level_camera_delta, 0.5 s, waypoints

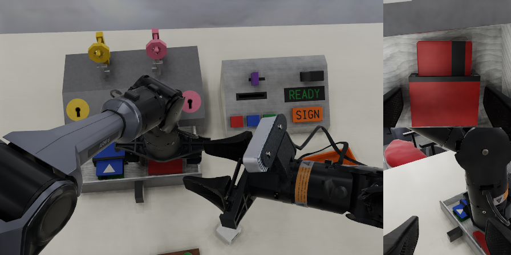R 16 533 285, -88 32 35, 42 16 90, 62. L -49 703 389, 0 99 13, 100 0 -1, 78. Camera 729, 0 84 55, 100 0 0

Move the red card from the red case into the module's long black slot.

R500500500500500500514 L500500500500500500446
